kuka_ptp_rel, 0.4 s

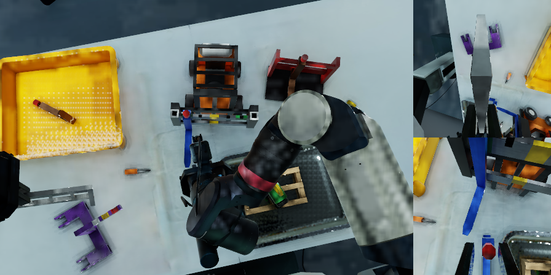R joints -108 -21 109 -120 -38 87 49, 273 14 145, 57 3 -82, 6 -100 0, 29. L joints -75 105 -53 -102 118 94 -26, 267 365 325, -28 -18 -94, 96 4 -29, 10. Camera 172 24 992, 20 -4 -98, -19 -98 0

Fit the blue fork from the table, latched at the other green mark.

R: PTP_REL {A1 0.10, A2 0.07, A3 -0.14, A4 0.04, A5 0.07, A6 0.18, A7 -0.21}
R: GRIP(26.1)
L: GRIP(0.0)
